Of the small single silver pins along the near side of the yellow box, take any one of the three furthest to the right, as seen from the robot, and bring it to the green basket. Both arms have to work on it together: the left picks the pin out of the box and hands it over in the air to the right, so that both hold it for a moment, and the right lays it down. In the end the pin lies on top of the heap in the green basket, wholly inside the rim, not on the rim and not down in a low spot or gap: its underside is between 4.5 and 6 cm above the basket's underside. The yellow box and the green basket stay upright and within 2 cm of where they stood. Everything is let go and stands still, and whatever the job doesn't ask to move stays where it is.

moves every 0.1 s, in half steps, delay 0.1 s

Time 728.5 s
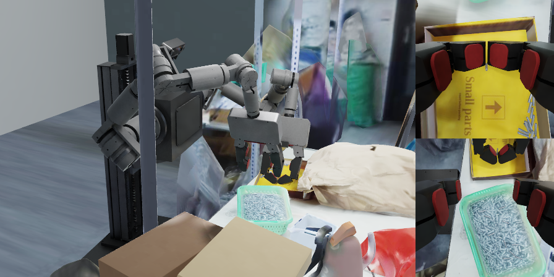C520 R552687672518588545593500463106e468586598 L573718697483588457408502540002e574661797 E500530

R502508527504500499500
R502508527
R501506519
R499506520502500499500
R499508526504500499500
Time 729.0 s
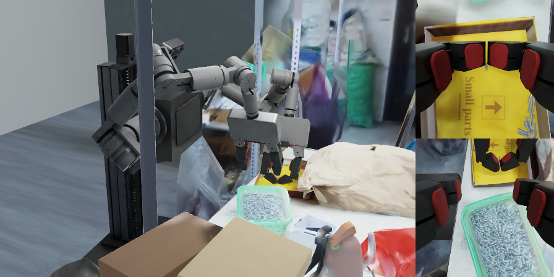C520 R552688678518587547593500463106e469586600 L573718697483588457408502540002e574661797 E500530

R500508528
R502508529504500499500
R501508530
R499506520
R501506519502500499500
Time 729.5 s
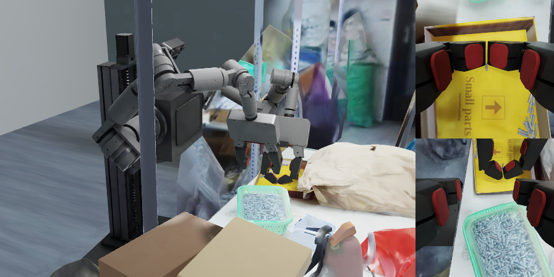C520 R552690685519585549593500463106e469586601 L573718697483588457408502540002e574661797 E500530

R500508523
R501508525504500499500
R500506523
R501506521
R501506519502500499500
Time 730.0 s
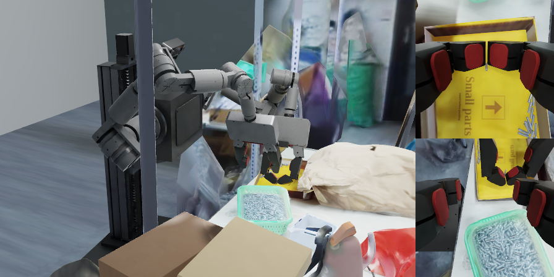C520 R553691690520584550593500463106e470586603 L573718697483588457408502540002e574661797 E500530

R500506517
R502506512
R502508512
R504508509
R504506509
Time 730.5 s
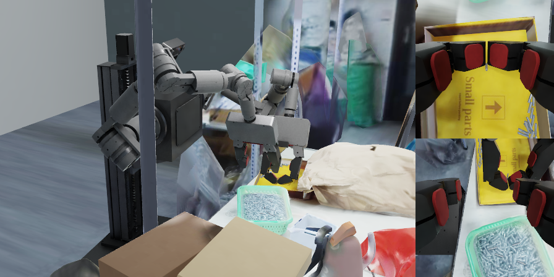C520 R553693694520584551593500463106e471586604 L573718697483588457408502540002e574661797 E500530

R502506510
R503506507
R502506506
R502506506
R502504506
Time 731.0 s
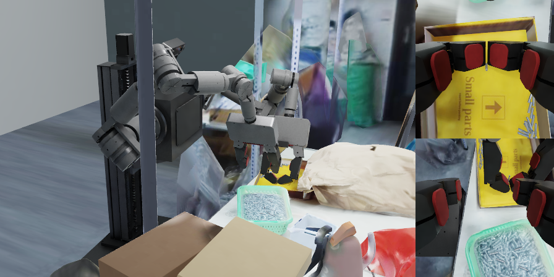C520 R553694696520584551593500463106e472586606 L573718697483588457408502540002e574661797 E500530

R502504506
R501504504
R501504504
R501502504
R501502504
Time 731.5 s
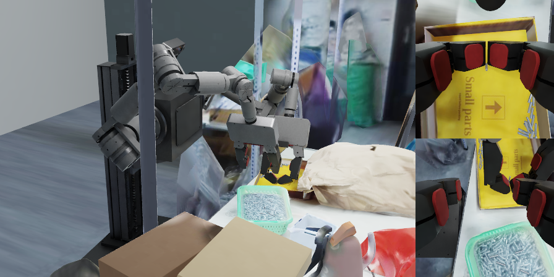C520 R554695697520584551593500463106e473587607 L573718697483588457408502540002e574661797 E500530

R501504504
R501504504
R501504504
R501504504
R501504504
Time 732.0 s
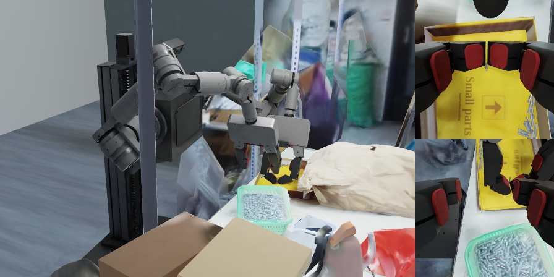C520 R554696698520584551593500463106e474587607 L573718697483588457408502540002e574661797 E500530

R501502504
R501502504
hold
hold
hold
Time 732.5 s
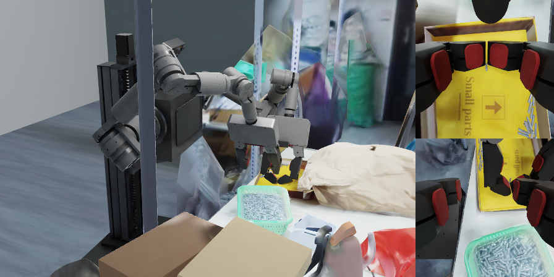C520 R554696699520584551593500463106e474587607 L573718697483588457408502540002e574661797 E500530

hold
R496494491
R493488481
R492486478
R492484478
R491484476
R491484476
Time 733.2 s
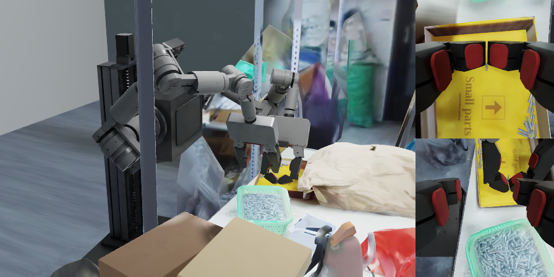C520 R553693694520583552593500463106e471586604 L573718697483588457408502540002e574661797 E500530

R492488479
R496486482502500499500
R497482480504500499500
R499480479
R499480479504500499500
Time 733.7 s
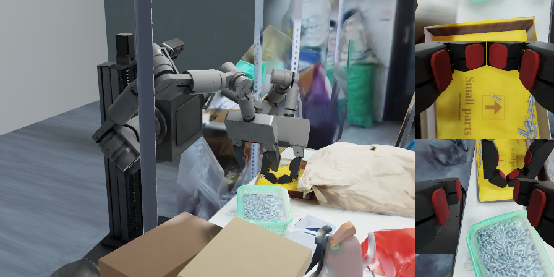C520 R551689688521582553593500463106e468585599 L573718697483588457408502540001e574661797 E500530

R497488486
R497488486504500499460
R498484484504500499460
R497480480504500499460
R496482478502500499460
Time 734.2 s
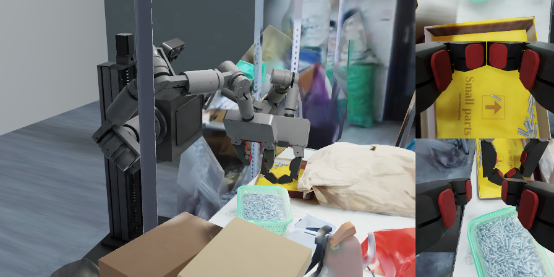C520 R551685684521581555593501463012e465586594 L573718697483588457408502540001e574661797 E500530

R500488487502500499496
R500488487502500499482
R497482482503500497500
R497480480
R499480479504500499500
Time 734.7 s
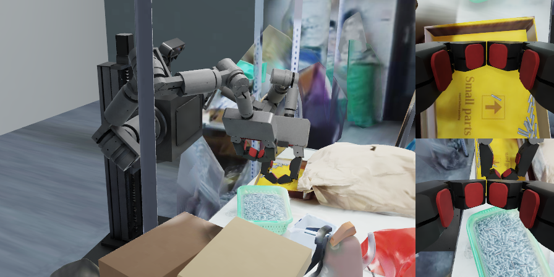C520 R550680680523579557593500463001e462586591 L573718697483588457408502540001e574661797 E500530

R499490485
R500498496
R500500500
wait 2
R496502501e497500499
R489508504503498501500e499502498
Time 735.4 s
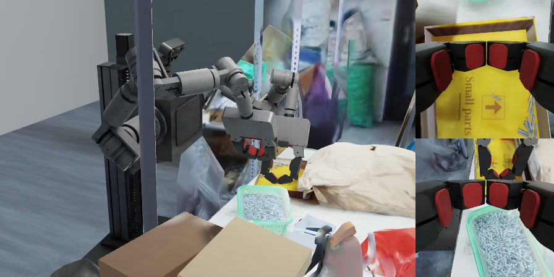C520 R550679678523578558593500463001e461586588 L573718697483588457408502540001e574661797 E500530

R479516508506494504500e504506494
R469522514507490506500e510512492
R458526520509488507500e513516489
R453526522514486508500e513518484
R448524526518484508500e515522484
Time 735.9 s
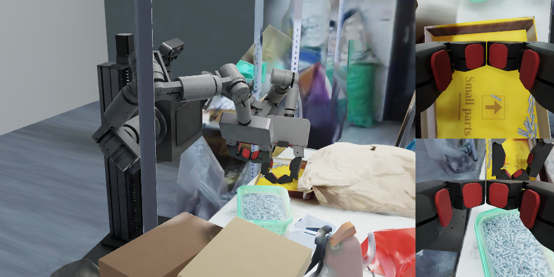C520 R542684682514575565596507472001e463589586 L573718697483588457408502540001e574661797 E500530

R443520530522482507500e518526480
R442514535524484506500e518528478
R443508536528486506500e518530478
R449500534532486505500e520534480
R455492534533490503500e519536478
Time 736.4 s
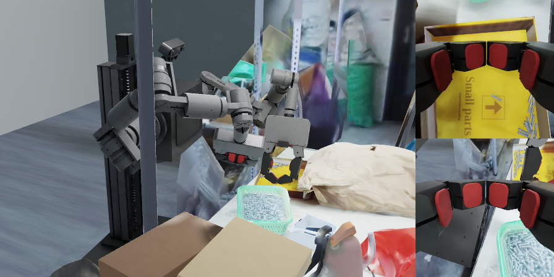C520 R526687691499558582598517490001e467596581 L573718697483588457408502540001e574661797 E500530

R465484532534494500500e517538477
R478478527535496497500e517540477
R490476523535500495500e518542478
R502472516534506494500e513540478
R517472506534512494500e511540479
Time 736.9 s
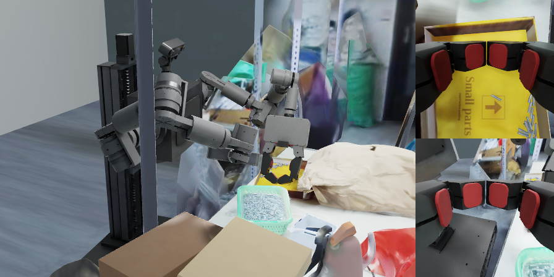C520 R521681697499530595599514497001e471606575 L573718697483588457408502540001e574661797 E500530

R529476498531516492500e511540479
R540482492526518490500e510540481
R547488482524522489500e508540482
R552496474520524490500e506538483
R556504468516526492500e504536483
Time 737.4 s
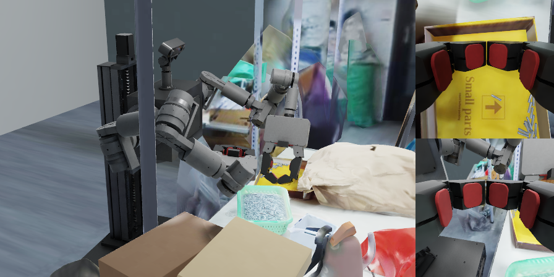C520 R531677694517507598598507482001e474616570 L573718697483588457408502540001e574661797 E500530

R557510464512526491500e503534486
R555516460508526493500e504530488
R551520459506524493500e503528490
R545522462504522494500e503526490
R538524464500518496500e501522491
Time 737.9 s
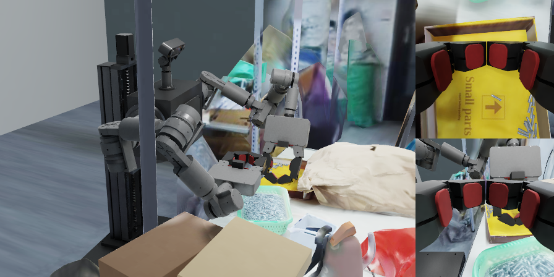C520 R545681685538498592592502462001e475623567 L573718697483588457408502540001e574661797 E500530

R529520470499514496500e500516494
R521516477499512496500e500512496
R512510487499508498500e501508497
R505504496e502506499
hold
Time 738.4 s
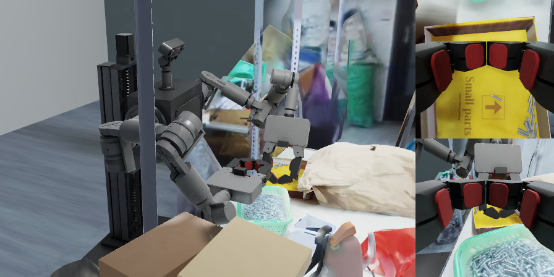C520 R549684680546497589589500454001e476625567 L573718697483588457408502540001e574661797 E500530

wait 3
Re520492520
Re542482542
Re548482553
Re549484556
R503500497e553486566
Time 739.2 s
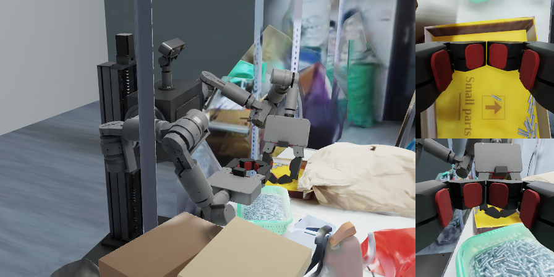C520 R549685680546497589589502454001e481623573 L573718697483588457408502540001e574661797 E500530

R505498496
R506498498
R505498496
R503500497
hold
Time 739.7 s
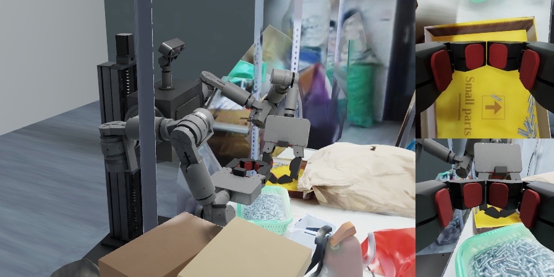C520 R549685680546497589589501454001e485622578 L573718697483588457408502540001e574661797 E500530

hold
hold
R500500500500500500540
R500500500500500500540
R502500499500500500540
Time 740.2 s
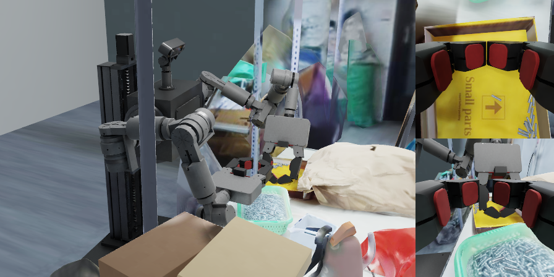C520 R549685680546497589589501454047e486621580 L573718697483588457408502540001e574661797 E500530

R502500499500500500540
R500500500500500500540
R500500500500500500535
R500500500500500500540
R500500500500500500516
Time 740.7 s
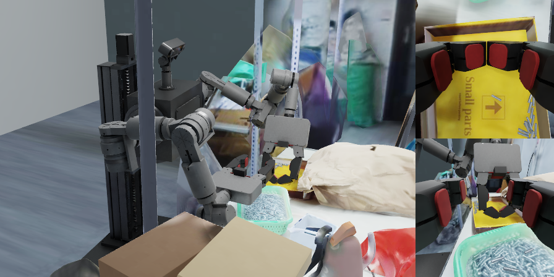C520 R549685680546497589589500454106e486621580 L573718697483588457408502540001e574661797 E500530

hold
R500500500500500500512
hold
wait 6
R500502500500500500495
R500502500500500500495
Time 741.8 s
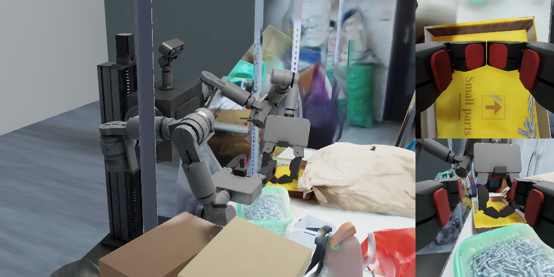C520 R549685680546497589589500454093e486621580 L573718697483588457408502540001e574661797 E500530

R500500500500500500495
R500500500500500500495
R500500500500500500495
R500500500500500500495
R500502500500500500495
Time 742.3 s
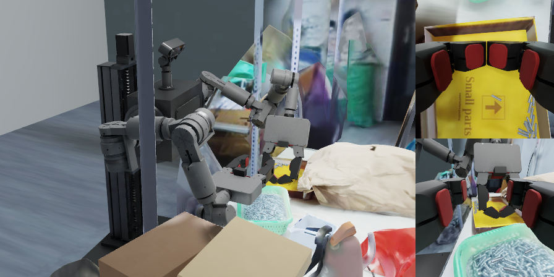C520 R549685680546497589589500454063e486621580 L573718697483588457408502540001e574661797 E500530

R500502500500500500495
R500500500500500500495
R500500500500500500495
R500500500500500500495
R500500500500500500495
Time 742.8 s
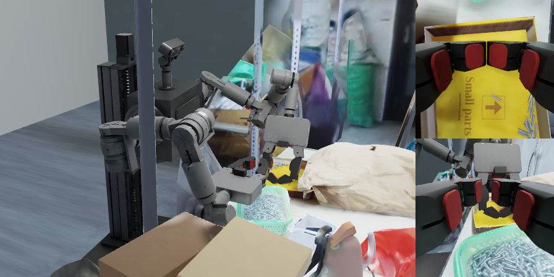C520 R549685680546497589589500454061e486621580 L573718697483588457408502540001e574661797 E500530

R500500500500500500495
R500500500500500500495
R500502500500500500495
R500500500500500500495
R500500500500500500495
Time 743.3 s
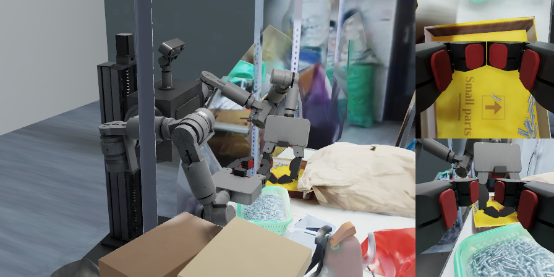C520 R549685680546497589589500454004e486621580 L573718697483588457408502540001e574661797 E500530

R500502500500500500496
hold
hold
R500500500500500500507
hold
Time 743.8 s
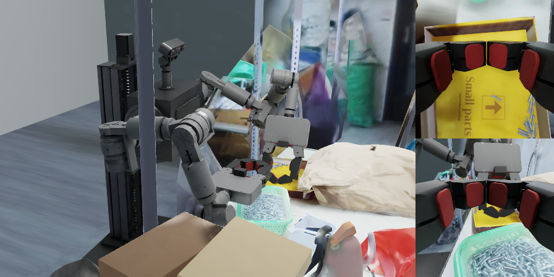C520 R549685680546497589589500454001e486621580 L573718697483588457408502540001e574660796 E500530

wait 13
L500490506505492502499
L502478510511484507499
L502474512512480508499
L500474513511480507499e494484468
L501476515511480507499e491488465
L501476515512480508499
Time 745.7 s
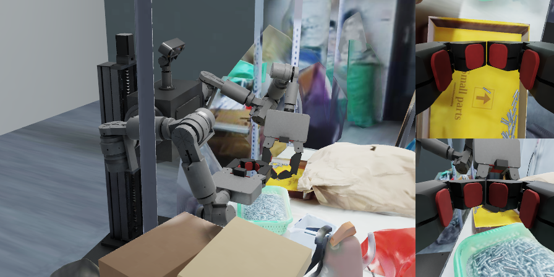C520 R549685680546497589589500454001e486621580 L573713700484591463403493524001e573655791 E500530

L500476517512480508499
L500476517512480508499
L499478515511482507499e491486471
L501480519511480507499e488490468
L500484522512476508499
